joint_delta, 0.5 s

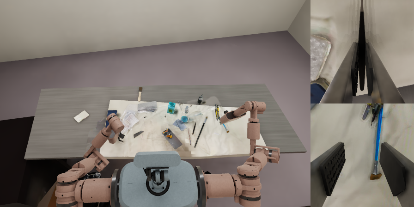R joints -58 50 94 -88 46 110 -19, 515 -508 57, 22 13 -97, 31 -95 -5, 41. L joints -120 -91 134 -107 -20 130 59, 419 281 35, 4 8 -100, -93 37 -1, 7. Camera -172 2 1315, 57 0 -82, -3 -100 -2

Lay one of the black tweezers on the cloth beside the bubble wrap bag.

R512501499569470455481501 L518510523509506464519493
